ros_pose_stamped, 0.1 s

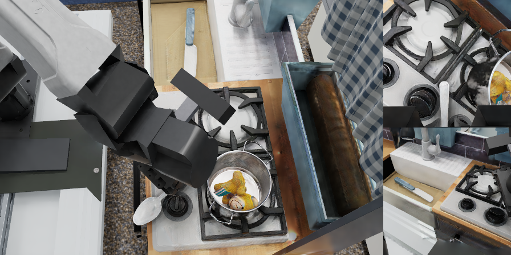R 276 -160 180, 41 16 -90, 62 -77 15, 21. Camera 280 -356 745, 4 46 -89, 100 -8 1
pose: {position: {x: 0.2760, y: -0.1599, z: 0.1798}, orientation: {x: -0.914, y: -0.336, z: -0.227, w: 0.004}}
gripper: {position: 0.0211}

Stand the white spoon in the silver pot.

pose: {position: {x: 0.2733, y: -0.1606, z: 0.1700}, orientation: {x: -0.917, y: -0.341, z: -0.205, w: 0.005}}
gripper: {position: 0.0212}
